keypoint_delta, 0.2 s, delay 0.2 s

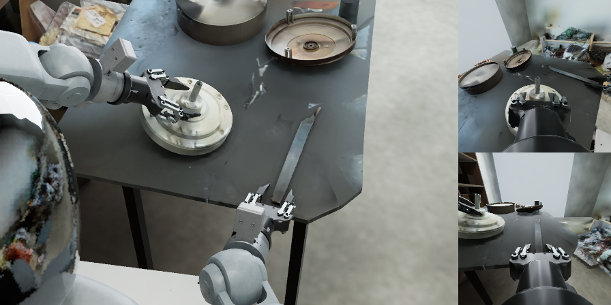R 89 1025 782, 32 37 87, 94 1 -34, 43. L -80 939 938, 68 61 40, 36 19 -91, 66. Camera 1033, 0 76 65, 100 1 0

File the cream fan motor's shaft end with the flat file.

R501510500504501497495501500 L500500500499499504502501496
